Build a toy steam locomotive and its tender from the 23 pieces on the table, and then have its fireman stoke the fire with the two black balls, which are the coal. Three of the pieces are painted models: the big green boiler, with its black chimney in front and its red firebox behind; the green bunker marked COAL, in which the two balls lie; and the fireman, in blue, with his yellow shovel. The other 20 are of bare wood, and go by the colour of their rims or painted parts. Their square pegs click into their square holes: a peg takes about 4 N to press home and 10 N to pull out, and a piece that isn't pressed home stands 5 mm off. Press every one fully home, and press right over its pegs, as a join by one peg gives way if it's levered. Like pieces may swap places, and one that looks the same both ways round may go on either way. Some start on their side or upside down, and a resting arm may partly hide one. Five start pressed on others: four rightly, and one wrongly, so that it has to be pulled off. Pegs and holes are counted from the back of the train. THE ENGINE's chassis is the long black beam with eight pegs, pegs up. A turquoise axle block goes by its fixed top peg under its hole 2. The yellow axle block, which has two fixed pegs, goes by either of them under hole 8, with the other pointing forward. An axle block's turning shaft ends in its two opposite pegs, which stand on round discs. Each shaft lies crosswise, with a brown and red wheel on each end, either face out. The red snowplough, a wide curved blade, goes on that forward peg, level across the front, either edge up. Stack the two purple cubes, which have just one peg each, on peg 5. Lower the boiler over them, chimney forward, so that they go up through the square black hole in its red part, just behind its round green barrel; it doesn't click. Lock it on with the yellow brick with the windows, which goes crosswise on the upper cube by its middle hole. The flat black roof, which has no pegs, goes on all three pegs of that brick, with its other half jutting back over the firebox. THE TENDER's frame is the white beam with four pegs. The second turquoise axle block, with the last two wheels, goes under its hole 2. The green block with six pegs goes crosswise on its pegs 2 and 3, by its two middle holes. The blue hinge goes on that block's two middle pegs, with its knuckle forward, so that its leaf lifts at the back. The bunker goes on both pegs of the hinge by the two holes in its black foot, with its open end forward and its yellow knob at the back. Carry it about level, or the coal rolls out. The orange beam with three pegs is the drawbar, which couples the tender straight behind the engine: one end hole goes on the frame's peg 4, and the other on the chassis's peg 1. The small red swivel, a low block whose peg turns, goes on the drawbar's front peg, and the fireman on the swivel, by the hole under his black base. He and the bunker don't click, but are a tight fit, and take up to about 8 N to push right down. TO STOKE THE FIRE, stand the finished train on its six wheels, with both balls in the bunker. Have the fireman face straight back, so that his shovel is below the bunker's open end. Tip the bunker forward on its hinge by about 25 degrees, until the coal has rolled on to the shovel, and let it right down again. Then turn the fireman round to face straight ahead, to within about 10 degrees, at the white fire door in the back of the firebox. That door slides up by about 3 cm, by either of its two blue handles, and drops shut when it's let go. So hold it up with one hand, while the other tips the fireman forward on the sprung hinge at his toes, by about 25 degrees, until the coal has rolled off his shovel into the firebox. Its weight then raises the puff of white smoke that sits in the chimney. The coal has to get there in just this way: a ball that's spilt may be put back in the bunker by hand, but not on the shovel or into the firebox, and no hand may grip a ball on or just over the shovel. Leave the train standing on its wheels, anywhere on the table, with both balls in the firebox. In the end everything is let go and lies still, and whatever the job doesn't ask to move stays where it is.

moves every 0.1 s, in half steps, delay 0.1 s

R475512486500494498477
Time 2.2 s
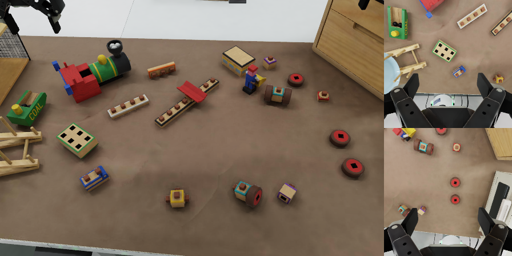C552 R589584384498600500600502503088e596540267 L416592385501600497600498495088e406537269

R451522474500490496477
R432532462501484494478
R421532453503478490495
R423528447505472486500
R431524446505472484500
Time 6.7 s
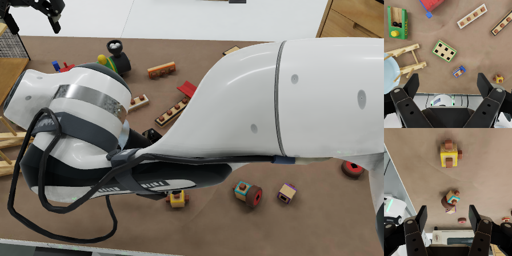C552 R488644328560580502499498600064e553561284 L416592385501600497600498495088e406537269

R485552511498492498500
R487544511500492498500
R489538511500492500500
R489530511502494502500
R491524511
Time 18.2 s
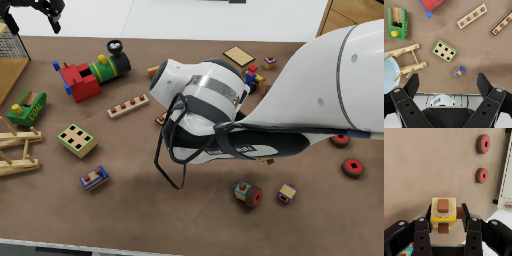C552 R543657351570571492571430494043e569551281 L416592385501600497600498495088e406537269

R569498530531534493490
R584498534535538493490
R589498532539538490490
R593496530541538488490
R591494526543536488490
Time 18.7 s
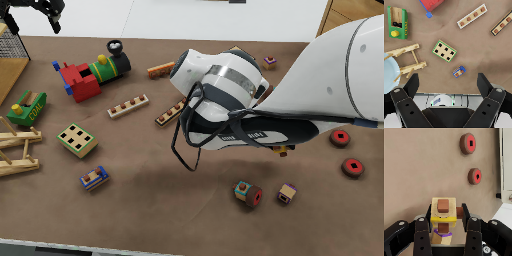C552 R555658356570570488565430469043e571551283 L416592385501600497600498495088e406537269

R591492524543536488490
R589490524543534488490
R588488522543534486490
R586488522543534486490
R582490521543534486490
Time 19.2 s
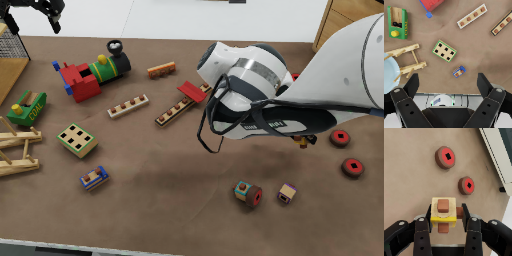C552 R569658362571569486549437440043e574551284 L416592385501600497600498495088e406537269

R578490519543534486490
R576492519543534486490
R572492517545534486490
R570492516545534486490
R566494514543534484490
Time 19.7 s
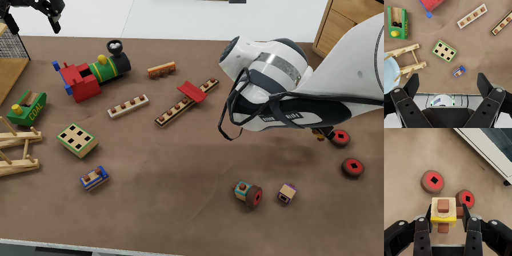C552 R582658366573567485528451417043e577551285 L416592385501600497600498495088e406537269

R562494514543534484490
R555496513543532484490
R552498515543532484490
R547502514543532484490
R543502512543532482490
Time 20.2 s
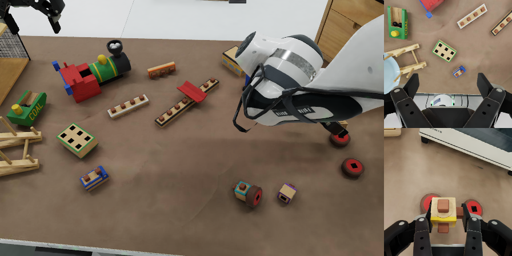C552 R591657369574565483504472404043e578551286 L416592385501600497600498495088e406537269

R539504510543532482490
R535506511543532482490
R525514510533522485490
R519518508521512490490
R513520507511504491490
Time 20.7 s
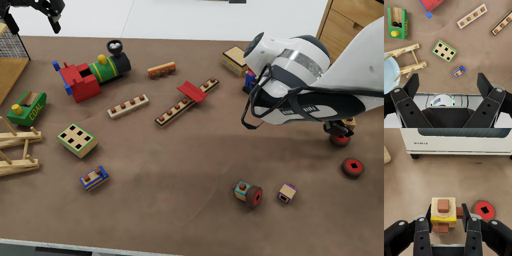C552 R597659370575564482483493402043e579551287 L416592385501600497600498495088e406537269

R511520507507500493490
R509520507507500493490
R509520507505498493490
R511516507505498493490
R511510505505498493490
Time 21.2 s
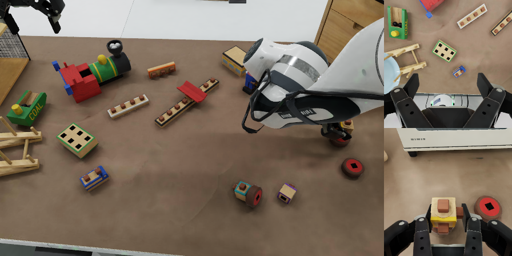C552 R597663370575563482480496402043e578553289 L416592385501600497600498495088e406537269

R509504505506498495490
R509500505506498495490
R509498505506498495490
R509498505506498495490
R508498503504498496490
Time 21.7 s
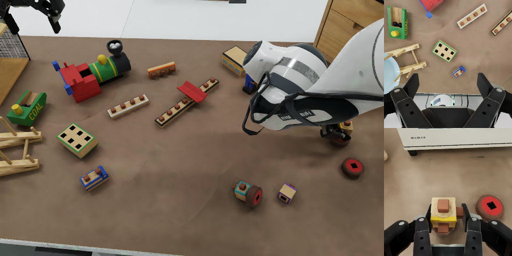C552 R597663371576563483480497402043e577553290 L416592385501600497600498495088e406537269

R506500499
R504502498
hold
hold
hold
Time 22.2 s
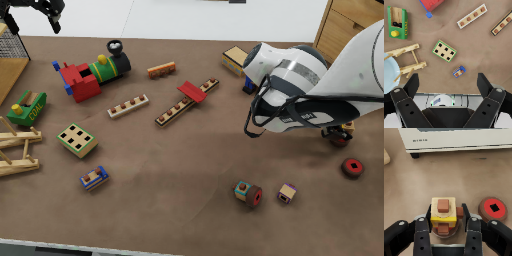C552 R598664371577562484481498402043e577553290 L416592385501600497600498495088e406537269

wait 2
R500504500
R500508500
R502510500
R500508500
R500506500
R500506500
